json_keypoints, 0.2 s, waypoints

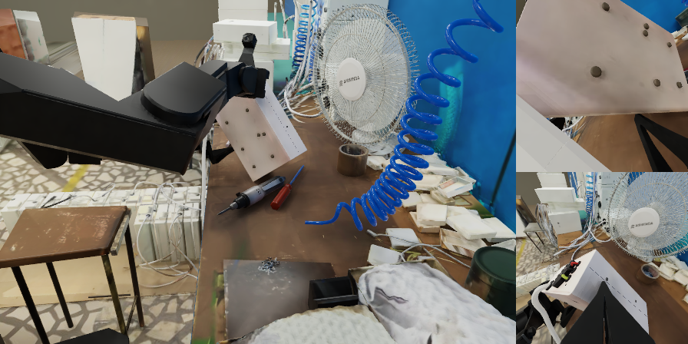R 626 134 271, 63 67 -39, 73 -69 0, 0. L 583 243 110, 96 -20 18, -2 -73 -68, 99. Camera 277 -739 546, 33 81 -48, 93 -37 0
{"right": {"points": [550.0, 53.9, 317.6, 618.8, 140.8, 270.7, 633.4, 127.1, 270.7]}, "left": {"points": [467.6, 267.4, 88.1, 581.7, 199.8, 69.6, 584.3, 286.5, 151.0]}}

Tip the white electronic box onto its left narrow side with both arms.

{"right": {"points": [537.0, 73.8, 304.0, 600.9, 163.8, 255.8, 616.1, 150.7, 255.6]}, "left": {"points": [468.8, 272.1, 92.7, 579.1, 198.2, 77.3, 586.9, 288.2, 153.3]}}
